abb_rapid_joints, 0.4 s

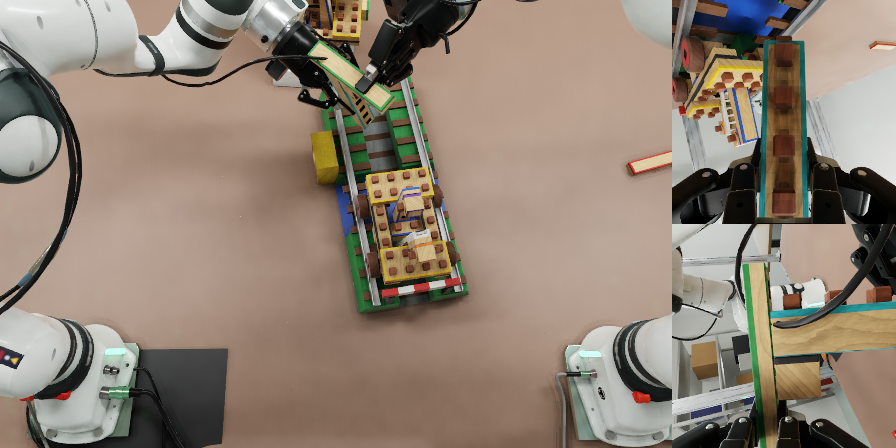R joints 15 22 17 -95 63 86 -22, 372 -20 397, -70 66 -28, 13 -28 -95, 17. L joints -21 32 -13 -95 -61 107 -40, 441 -10 255, -51 -74 -43, 70 -65 30, 32. Camera -93 19 1035, 35 1 -94, 0 -100 -1
T_ROB_R: MoveAbsJ [14.7,21.6,16.8,-94.5,62.8,85.6,-22.0], vmax, fine, tool0;
T_ROB_R: g_MoveTo 16.6;
T_ROB_L: MoveAbsJ [-21.1,31.8,-13.4,-94.6,-60.5,106.8,-39.9], vmax, fine, tool0;
T_ROB_L: g_MoveTo 32.3;

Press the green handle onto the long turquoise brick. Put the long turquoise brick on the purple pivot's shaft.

T_ROB_R: MoveAbsJ [14.7,22.8,16.3,-95.1,62.5,85.8,-20.9], vmax, fine, tool0;
T_ROB_R: g_MoveTo 0.0;
T_ROB_L: MoveAbsJ [-21.0,30.9,-13.6,-94.6,-60.4,105.6,-40.5], vmax, fine, tool0;
T_ROB_L: g_MoveTo 0.0;
